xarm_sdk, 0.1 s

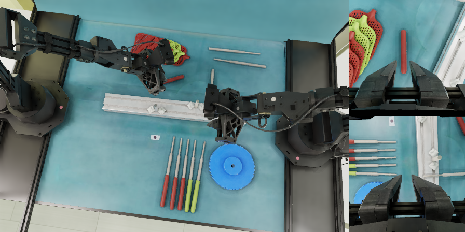R -15 -124 138, 0 48 -88, 100 -3 -2, 18. L 154 42 51, 22 -50 -84, -91 -41 1, 20. Camera -239 -27 897, 29 2 -96, 11 -99 1
right.set_servo_cartesian([-15.3, -123.9, 138.5, -178.8, -28.8, 87.6])
right.set_gripper_position(254)
left.set_servo_cartesian([153.9, 41.9, 51.2, 179.5, -33.3, -65.4])
left.set_gripper_position(282)

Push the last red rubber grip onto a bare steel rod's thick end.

right.set_servo_cartesian([13.4, -124.3, 132.6, -179.5, -27.8, 76.8])
right.set_gripper_position(250)
left.set_servo_cartesian([153.9, 41.9, 51.2, 179.5, -33.2, -65.4])
left.set_gripper_position(272)
